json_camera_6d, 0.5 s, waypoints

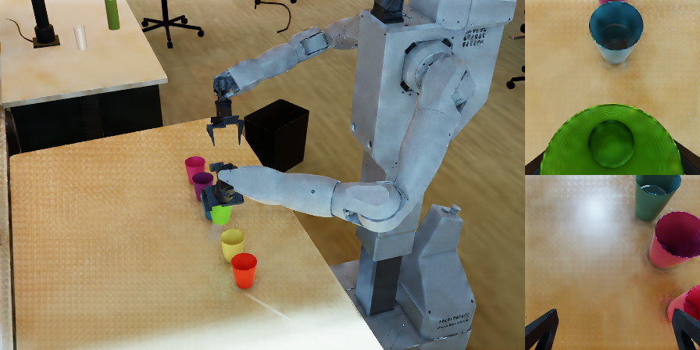R -131 -119 2210, 9 98 -17, -99 8 -11, 90. L -132 89 1896, -18 37 91, 95 -18 26, 74. Base. Head 0 55. Camera 1306, 0 -83 -56
{"right": {"position": [-0.131, -0.119, 2.210], "rotation": [0.094, -0.183, -0.979, -0.991, 0.076, -0.109], "gripper": 0.090}, "left": {"position": [-0.132, 0.089, 1.896], "rotation": [-0.260, -0.911, 0.320, 0.948, -0.179, 0.263], "gripper": 0.074}, "base": [0.000, 0.000, 0.000], "head": [-0.001, 0.967]}

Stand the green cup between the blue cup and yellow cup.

{"right": {"position": [-0.130, -0.119, 2.210], "rotation": [0.095, -0.183, -0.978, -0.991, 0.076, -0.111], "gripper": 0.090}, "left": {"position": [-0.130, 0.146, 1.974], "rotation": [-0.261, -0.908, 0.327, 0.952, -0.186, 0.243], "gripper": 0.069}, "base": [0.000, 0.000, -0.001], "head": [0.000, 0.968]}
